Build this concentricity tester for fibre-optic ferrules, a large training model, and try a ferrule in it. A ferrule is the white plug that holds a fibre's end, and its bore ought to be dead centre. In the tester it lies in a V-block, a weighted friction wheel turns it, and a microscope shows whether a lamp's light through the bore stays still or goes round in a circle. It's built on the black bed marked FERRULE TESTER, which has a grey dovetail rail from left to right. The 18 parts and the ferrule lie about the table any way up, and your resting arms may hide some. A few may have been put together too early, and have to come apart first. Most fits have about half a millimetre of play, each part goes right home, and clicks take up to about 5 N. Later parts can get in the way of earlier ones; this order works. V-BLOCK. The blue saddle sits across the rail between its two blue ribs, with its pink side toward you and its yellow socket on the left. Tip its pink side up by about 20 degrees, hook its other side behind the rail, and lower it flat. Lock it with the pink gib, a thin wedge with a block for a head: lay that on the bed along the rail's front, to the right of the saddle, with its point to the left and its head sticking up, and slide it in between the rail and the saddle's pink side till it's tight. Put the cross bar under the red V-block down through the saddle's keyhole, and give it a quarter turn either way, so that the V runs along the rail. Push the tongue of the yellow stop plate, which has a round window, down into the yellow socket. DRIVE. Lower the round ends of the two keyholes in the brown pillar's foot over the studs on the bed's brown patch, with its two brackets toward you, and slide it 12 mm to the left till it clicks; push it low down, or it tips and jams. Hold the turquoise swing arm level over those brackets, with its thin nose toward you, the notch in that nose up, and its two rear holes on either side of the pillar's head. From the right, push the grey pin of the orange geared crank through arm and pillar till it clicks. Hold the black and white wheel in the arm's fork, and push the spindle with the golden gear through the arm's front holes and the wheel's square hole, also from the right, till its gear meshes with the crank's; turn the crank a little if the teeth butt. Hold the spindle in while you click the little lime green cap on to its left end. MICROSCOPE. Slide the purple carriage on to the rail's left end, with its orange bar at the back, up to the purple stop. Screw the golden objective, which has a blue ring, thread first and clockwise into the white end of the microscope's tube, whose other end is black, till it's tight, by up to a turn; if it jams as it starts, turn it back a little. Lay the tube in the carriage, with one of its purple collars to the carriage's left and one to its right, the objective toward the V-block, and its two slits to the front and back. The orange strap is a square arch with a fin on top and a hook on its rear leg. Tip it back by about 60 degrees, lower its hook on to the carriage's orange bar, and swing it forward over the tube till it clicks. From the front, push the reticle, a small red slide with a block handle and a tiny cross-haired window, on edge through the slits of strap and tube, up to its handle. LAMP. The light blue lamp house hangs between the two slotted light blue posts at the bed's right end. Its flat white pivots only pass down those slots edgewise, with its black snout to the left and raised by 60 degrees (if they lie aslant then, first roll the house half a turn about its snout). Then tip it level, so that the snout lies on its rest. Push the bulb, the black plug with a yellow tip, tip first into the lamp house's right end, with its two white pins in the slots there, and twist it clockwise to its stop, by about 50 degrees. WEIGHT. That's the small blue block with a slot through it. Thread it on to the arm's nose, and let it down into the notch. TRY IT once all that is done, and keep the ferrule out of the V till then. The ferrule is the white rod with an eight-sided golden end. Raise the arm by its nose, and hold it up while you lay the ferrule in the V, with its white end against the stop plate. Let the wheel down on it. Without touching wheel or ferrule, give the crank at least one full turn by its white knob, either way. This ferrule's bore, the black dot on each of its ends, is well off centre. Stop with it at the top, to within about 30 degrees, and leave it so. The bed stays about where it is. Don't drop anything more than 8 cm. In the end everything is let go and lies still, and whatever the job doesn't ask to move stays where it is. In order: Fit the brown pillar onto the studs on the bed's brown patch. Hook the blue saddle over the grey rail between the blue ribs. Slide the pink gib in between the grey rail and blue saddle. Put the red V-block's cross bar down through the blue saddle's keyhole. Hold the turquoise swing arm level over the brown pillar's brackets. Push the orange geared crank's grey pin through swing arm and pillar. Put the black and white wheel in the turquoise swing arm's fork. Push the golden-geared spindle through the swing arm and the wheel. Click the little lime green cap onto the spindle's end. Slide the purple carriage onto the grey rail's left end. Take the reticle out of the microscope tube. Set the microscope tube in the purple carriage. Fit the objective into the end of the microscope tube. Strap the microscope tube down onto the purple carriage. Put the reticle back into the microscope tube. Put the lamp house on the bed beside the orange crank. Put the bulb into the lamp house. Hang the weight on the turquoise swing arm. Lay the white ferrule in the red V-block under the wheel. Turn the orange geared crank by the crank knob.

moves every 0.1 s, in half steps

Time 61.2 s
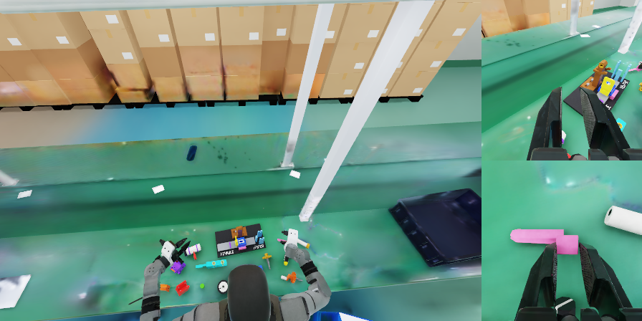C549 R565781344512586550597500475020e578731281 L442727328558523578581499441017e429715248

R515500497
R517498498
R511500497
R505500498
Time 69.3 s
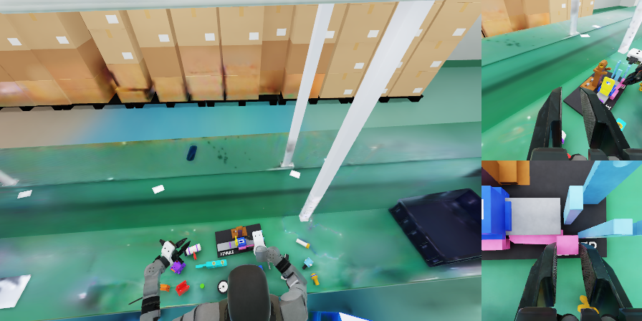C549 R522778340495586551598495518020e559739290 L442727328558523578581499441017e429715248

R500500500500500500490
hold
R496500500
R496500500
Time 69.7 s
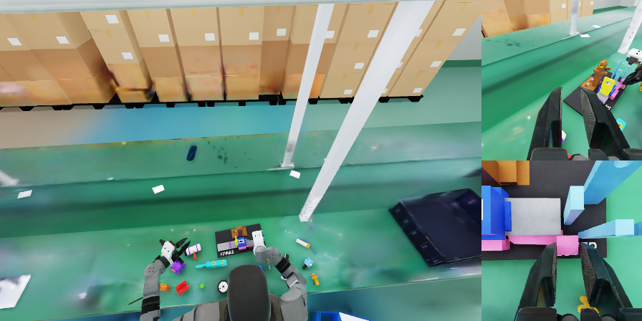C549 R522778340495586551598495518020e559739290 L442727328558523578581499441017e429715248

R496500500
R496502498500498504490
R499504497501498507490
R499504497501498507490
R497504496
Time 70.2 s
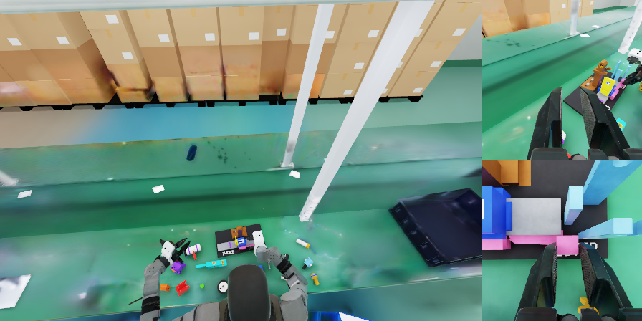C549 R522779340493585552598497519020e559739289 L442727328558523578581499441017e429715248

R496504495
R493504496
R493502496
R495502497
R496502498
R496502500
R496504498
R496506498
R496506498
R496506495
R496504495
R497502494
R496502495
R496500495
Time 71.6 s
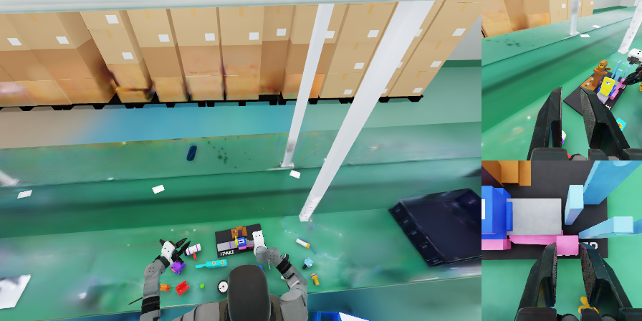C549 R521778340493585552598497518020e559740289 L442727328558523578581499441017e429715248

R495500497
R497500501
R499502502
hold
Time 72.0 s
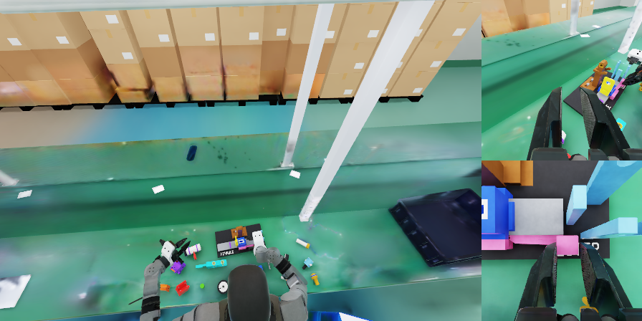C549 R521779340493585552598497518020e559740289 L442727328558523578581499441017e429715248

R496502500
R495502497
R495502497
R495502497
R497504496
R496502498
R495502497
R495502497
R496502498
R496502498
R493502496
R487502495
R484500496
R484500496
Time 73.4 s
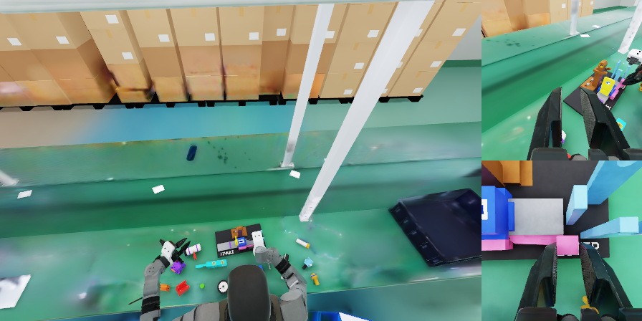C549 R521778340494585552598496517020e558740289 L442727328558523578581499441017e429715248

R480502496
R476502494
R472502494
R472502494499496506490
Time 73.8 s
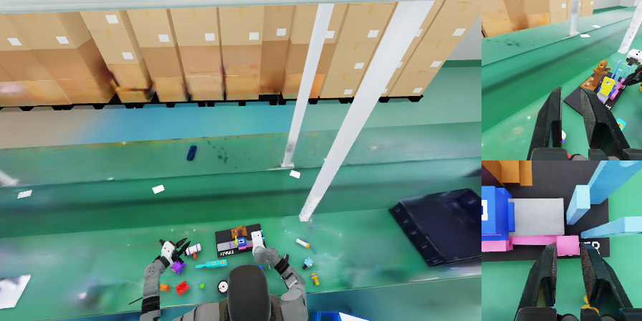C549 R521779340497585553598494516021e557740290 L442727328558523578581499441017e429715248

R500500500500500500490
R500500500
hold
hold
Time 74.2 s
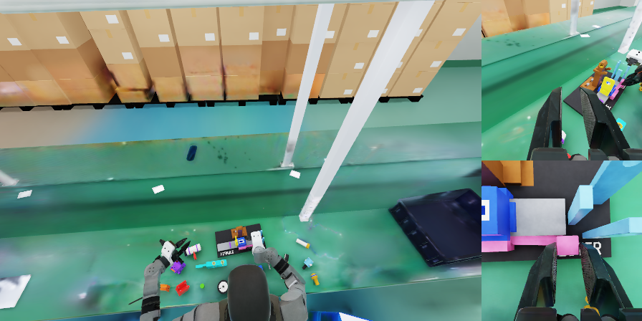C549 R521779340496585553598494516021e557740290 L442727328558523578581499441017e429715248

R496500500
R499502497497500505490
R500506496495498509490
R499504497497498510490
R501504498
R495504497
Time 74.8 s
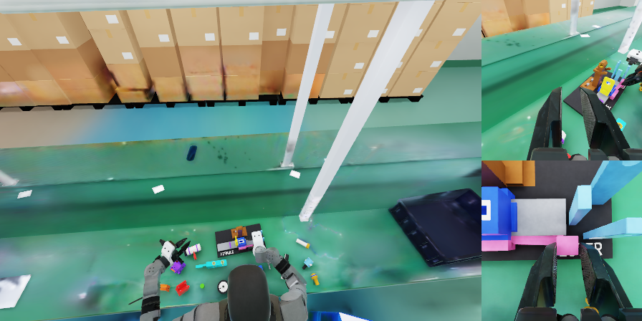C549 R520779340493585552598497518020e558740289 L442727328558523578581499441017e429715248

R491504495
R487504495
R489504494
R485504494
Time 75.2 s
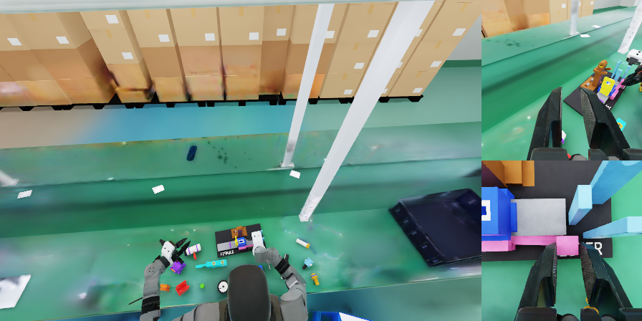C549 R520779340494585553599497517020e558740289 L442727328558523578581499441017e429715248

R480504494
R477504492
R477504492
R472504492497498505490
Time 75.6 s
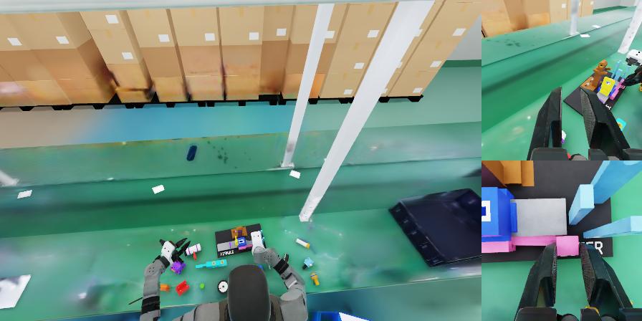C549 R520779340496585553599495515021e557740289 L442727328558523578581499441017e429715248

R469504490497496505490
R466504491496496507490
R500500500500500500490
R500500500
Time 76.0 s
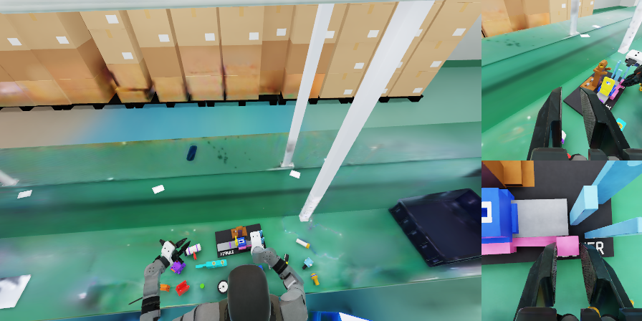C549 R520779340498585553599493514021e556741290 L442727328558523578581499441017e429715248

R496500498
R496500498
R495500497
R497502496501498507490
R499504497500496513490
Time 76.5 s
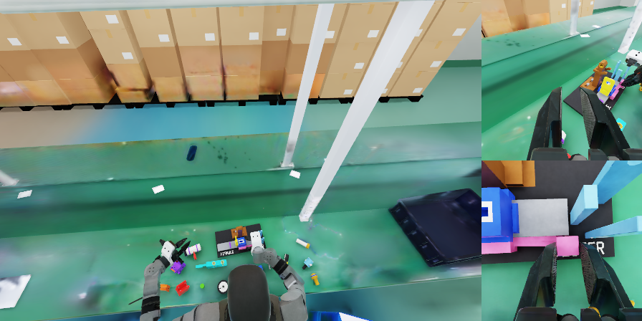C549 R520779340496585553599495515021e556741289 L442727328558523578581499441017e429715248

R497502496501496512490
R496502495499498506490
R494502494
R493504496
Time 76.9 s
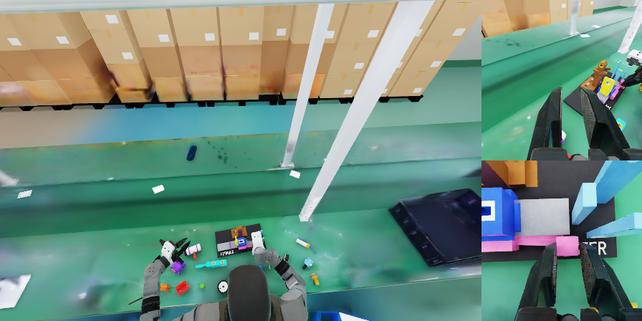C549 R520779340493584553599499516020e558740289 L442727328558523578581499441017e429715248

R493502496
R495502497
R496502500
R496504500
R497506501
R497508501
R497508496
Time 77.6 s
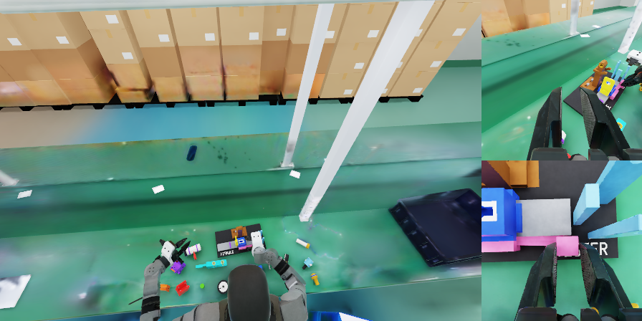C549 R519779340493584554599498516020e558741289 L442727328558523578581499441017e429715248

R498508495
R498506492
R499504490
R499502493
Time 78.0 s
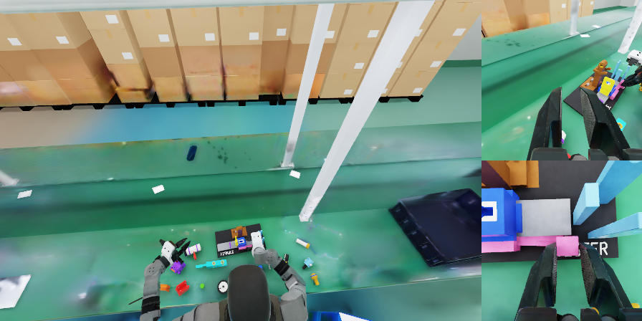C549 R519779339493584554599499516020e558741288 L442727328558523578581499441017e429715248

R498500495
R498498499
R497498501
R496502503
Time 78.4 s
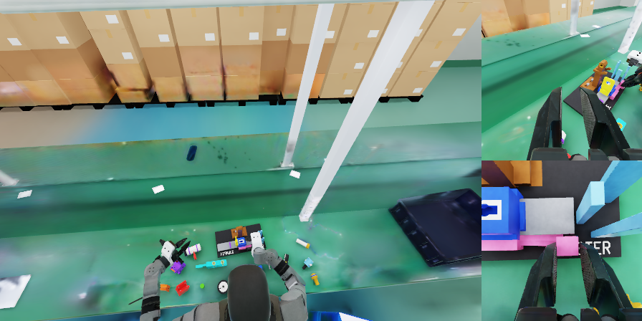C549 R518779339492584553599499516020e557741288 L442727328558523578581499441017e429715248

R499504506
R499504502
R499504497
R498504495
R498504495
